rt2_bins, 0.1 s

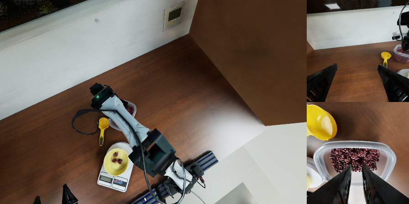R 430 -121 79, 1 0 -100, 61 -79 1, 22. L 242 228 175, 99 -8 -11, -9 -99 -9, 96. Camera 229 -204 718, 26 -14 -95, -48 -88 0

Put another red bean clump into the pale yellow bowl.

0 128 128 122 128 128 128 200 128 128 128 128 128 128 0
